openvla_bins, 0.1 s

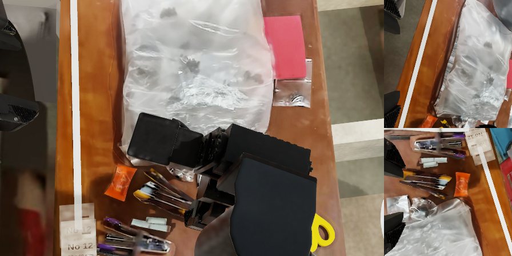R 12 77 883, -24 18 95, 26 -93 24, 55. L -217 -69 876, 49 7 87, 32 91 -26, 82. Camera 917, 0 -27 -96

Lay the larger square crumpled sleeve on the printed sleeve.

130 127 129 128 128 127 174 128 128 128 128 128 128 255
